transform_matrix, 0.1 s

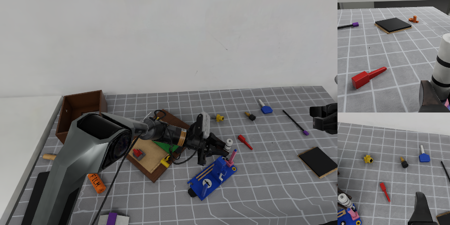R 268 -278 298, 77 3 -64, 10 -99 7, 36. L 315 -123 63, -20 -94 -26, -98 21 0, 17. Camera 11 38 597, 66 2 -75, 0 -100 -3
right matrix: 0.629 0.097 0.771 0.268 0.115 -0.993 0.031 -0.278 0.769 0.069 -0.636 0.298; gripper: 0.036
left matrix: -0.056 -0.977 -0.203 0.315 -0.259 0.211 -0.943 -0.123 0.964 0.000 -0.265 0.063; gripper: 0.017

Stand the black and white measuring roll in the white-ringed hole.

left matrix: -0.051 -0.980 -0.194 0.315 -0.262 0.201 -0.944 -0.124 0.964 0.003 -0.267 0.061; gripper: 0.000
